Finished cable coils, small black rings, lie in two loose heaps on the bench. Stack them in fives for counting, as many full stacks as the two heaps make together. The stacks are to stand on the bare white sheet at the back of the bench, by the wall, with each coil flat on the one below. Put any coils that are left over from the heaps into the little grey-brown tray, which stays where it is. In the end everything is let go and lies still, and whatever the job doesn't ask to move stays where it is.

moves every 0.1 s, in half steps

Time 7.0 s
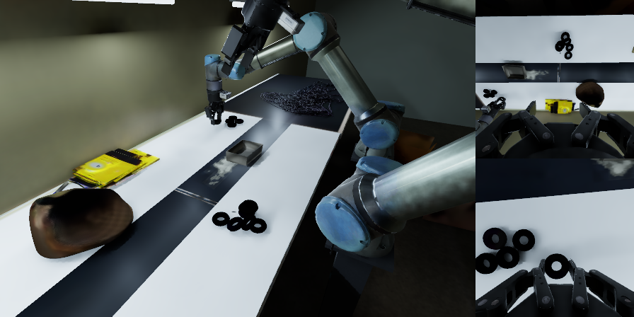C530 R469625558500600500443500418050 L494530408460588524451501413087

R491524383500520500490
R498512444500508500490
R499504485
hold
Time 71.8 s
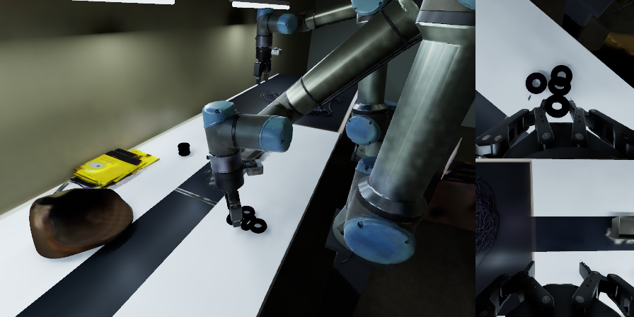C530 R528577575500600500452500412088 L495623384508600499520497402048

L479414533505500526490
L485448528501500513490
L491476512
hold
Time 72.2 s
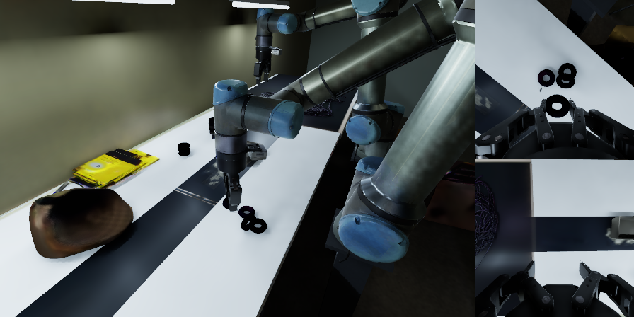C530 R528577575500600500452500412088 L493614388500600500520500402048

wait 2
L493498508500502500490
L468490533502508501490
L432480571503514503490
L399470609504522506490
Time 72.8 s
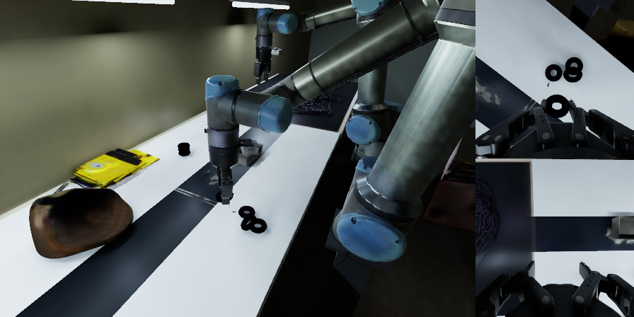C530 R528577575500600500452500412088 L485612395499600501515501401048

L375470647503528508490
L364472677505534510490
L362482706505536510490
L368492724506536511490
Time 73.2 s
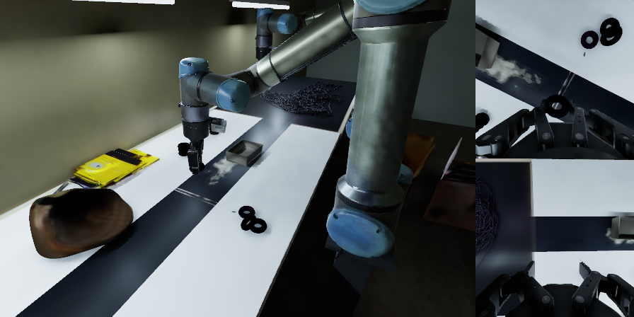C530 R528577575500600500452500412088 L461607428493600505494504400048

L380504737506538511490
L397516737506538511490
L418526728506536511490
L438532708505530508490
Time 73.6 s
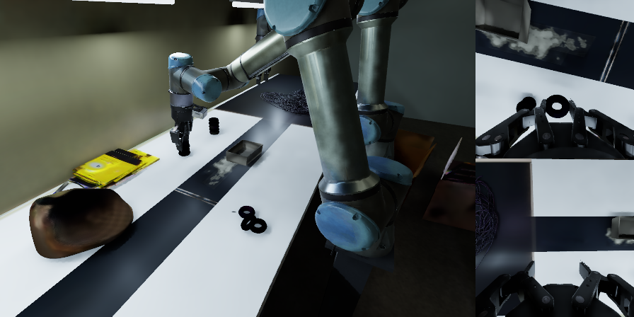C530 R528577575500600500452500412088 L443610470488599511471507405048

L461532676503526508490
L474528636502520505490
L487520585502512505490
L494510538501506503490
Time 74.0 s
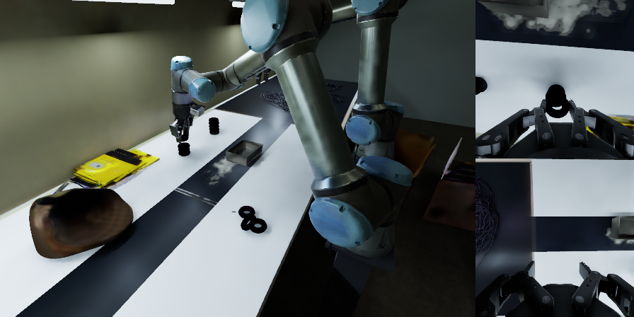C530 R528577575500600500452500412088 L439615492486598514460508409048

L500502511
hold
hold
hold
L500512500
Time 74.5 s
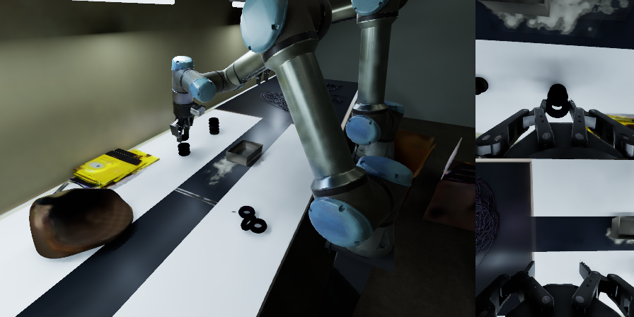C530 R528577575500600500452500412088 L439615493486598514459507409048

L500524500
L500522500
L500518500
L500512500
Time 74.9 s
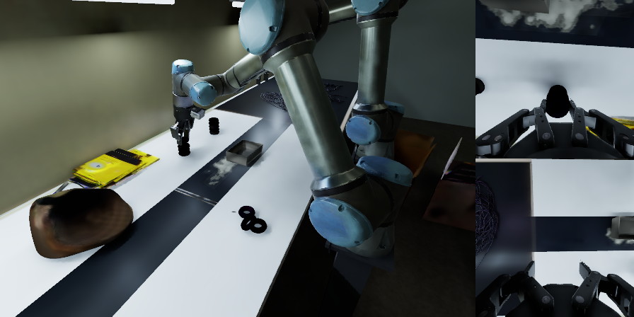C530 R528577575500600500452500412088 L439618493486598514459507409048

L500512500501500498515
L500506500501500498515
L500504500501500498515
L500502500500500500508
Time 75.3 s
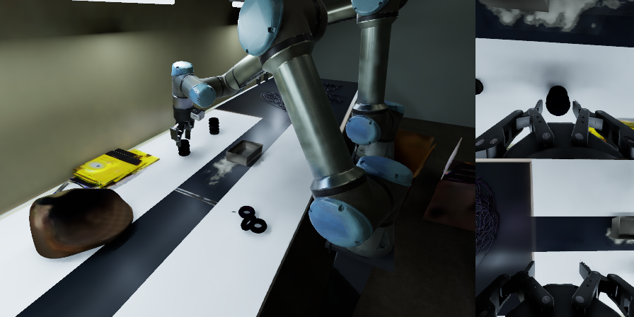C530 R528577575500600500452500412088 L439619493487598514460508409063

L503476497487500489500
L507448494476500478500
L514422480474500477500
L520422465483500483500
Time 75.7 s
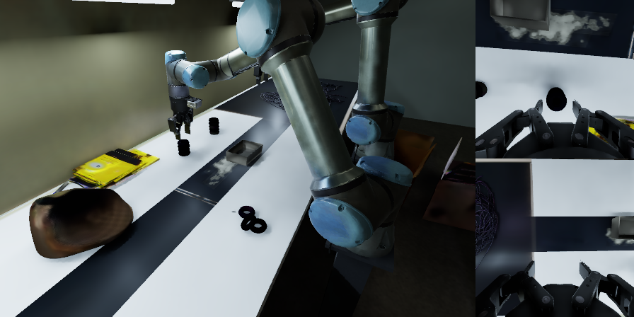C530 R528577575500600500452500412088 L440610491498600502460501408064

L515448472492500493500
L504472489
L502496501
hold
L499496502
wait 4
L503502480499500497500
L509512426495502492500
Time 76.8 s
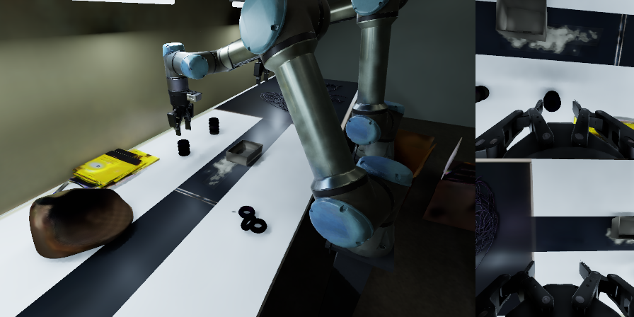C530 R528577575500600500452500412088 L442606486501600499460500408064

L526528347488504481500
L549540277485506471500
L582544229485506462500
L615542208489506455500
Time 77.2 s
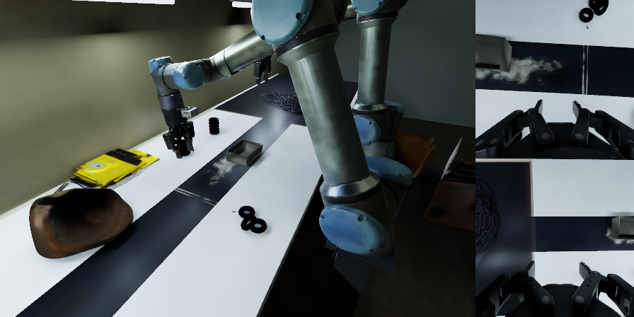C530 R528577575500600500452500412088 L452612446519598490457500410064

L585526310495504468500
L606522318498504467500
L637522310499504463500
L622520330499502468500
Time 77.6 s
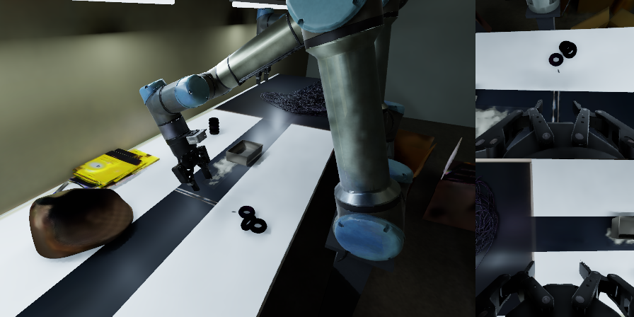C530 R528577575500600500452500412088 L474617409540591488455508411064

L622514365504500472500
L625510379507498471500
L653512362508498467500
L599504420506498479500
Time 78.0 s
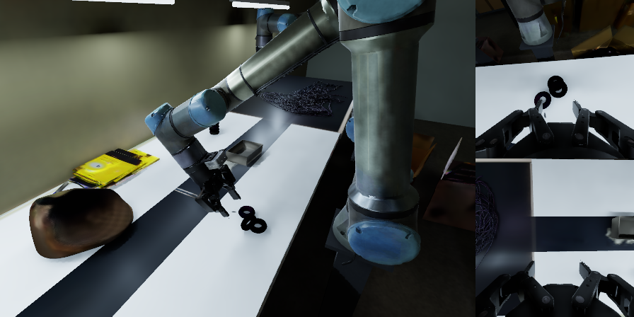C530 R528577575500600500452500412088 L496619387555583491458519411064

L547504467504500491500
L512500492
hold
hold
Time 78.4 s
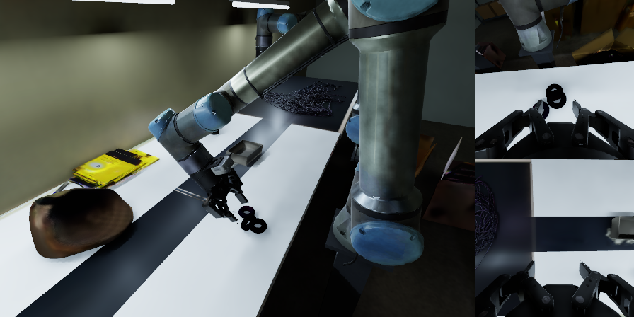C530 R528577575500600500452500412088 L499619385558581492459521411064

hold
L509510499
L516520498
L520530497
L520530499
L520530499
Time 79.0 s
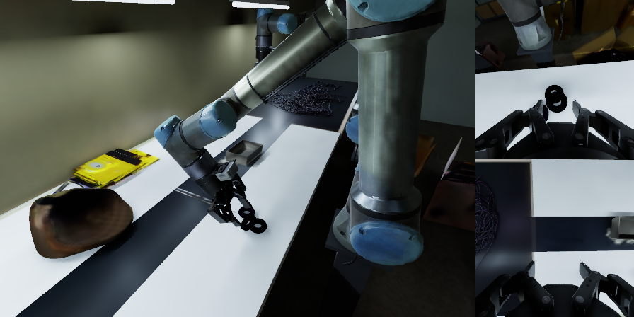C530 R528577575500600500452500412088 L503623384558581492459521411064

L522528498
L520528497
L515520499
L509514499
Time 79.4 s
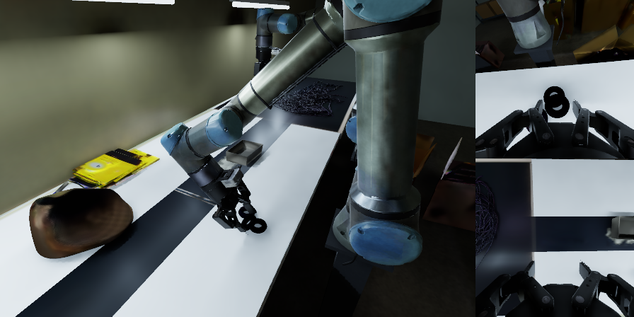C530 R528577575500600500452500412088 L506627384558581492459521411064

L509512499
L507510498500500500495
L504506500500500500495
L502500501500500500466
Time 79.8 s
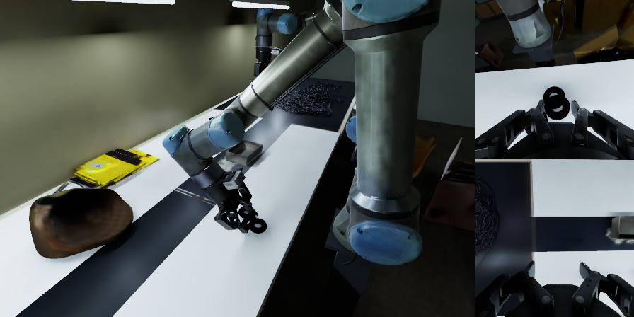C530 R528577575500600500452500412088 L506629384557581492459521411058

L502500501500500500471
L500498500500500500472
L500498500500500500481
L491474501502500516481
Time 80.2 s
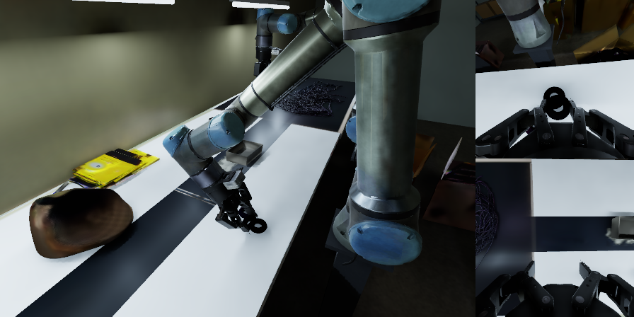C530 R528577575500600500452500412088 L506628384557582493459521411049

L481450504505500532481
L472426517505500543490
L471422532505500543490
L481448527502500529490
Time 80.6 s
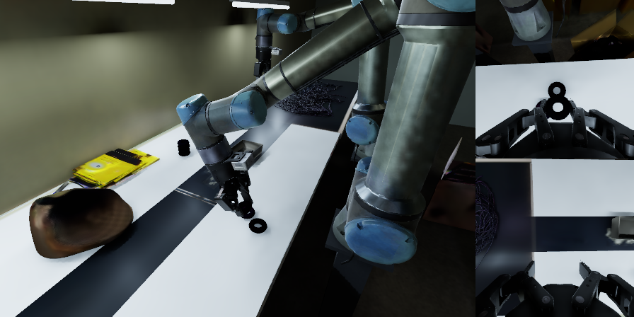C530 R528577575500600500452500412088 L502616387536593495455513412049

L493478512501500513490
hold
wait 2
L489498506
L461492528499500504490
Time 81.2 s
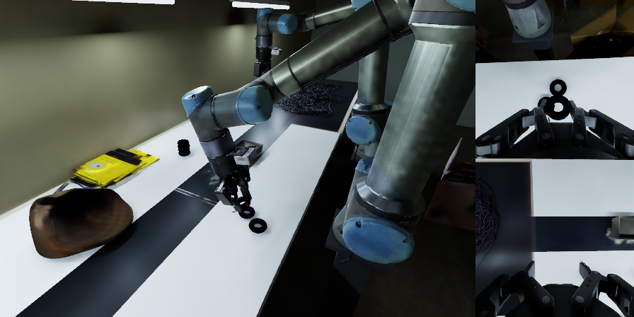C530 R528577575500600500452500412088 L500615389533594496454512412049

L422484564499500508490
L385478604497500514490
L357474640498502516490
L345474672499502519490
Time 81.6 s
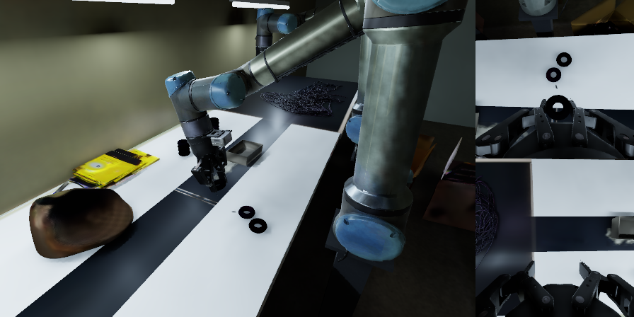C530 R528577575500600500452500412088 L480610408525597494453507412049

L340478700501502520490
L349486723500500522490
L363494737502500522490
L385502739503500520490
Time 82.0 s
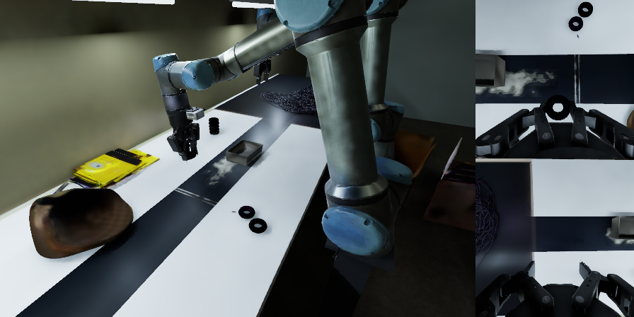C530 R528577575500600500452500412088 L453608449512599495452502412049

L408506730506500519490
L432512712504500517490
L452514681506498513490
L471512639505500510490
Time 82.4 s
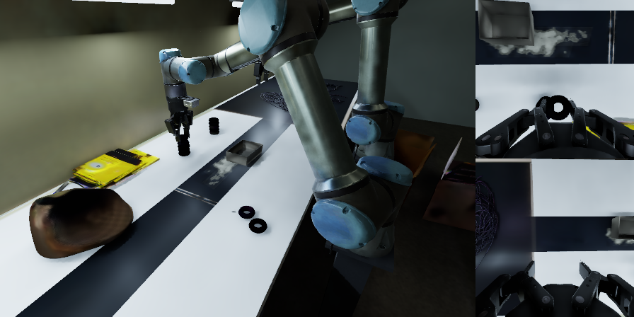C530 R528577575500600500452500412088 L441610485502600499452500412049

L484508586504500506490
L494504538
L498502510
hold
